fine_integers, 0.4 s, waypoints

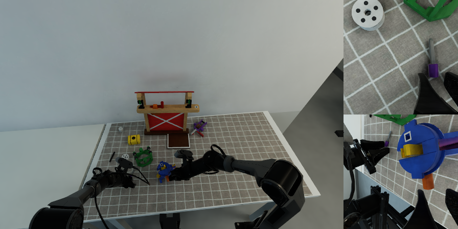R 219 17 95, 4 65 -76, 22 -75 -63, 26. L 258 245 15, 35 -20 -92, -48 -87 1, 28. Camera -101 43 889, 67 -4 -75, -6 -100 0
21890,1698,9538,-24263,-2546,-1495,2598,25764,24511,1458,28806,-7427,5983,2802

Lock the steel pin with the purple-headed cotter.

21908,1709,9546,-24263,-2522,-1490,2510,25721,24494,1412,28874,-7296,5946,0
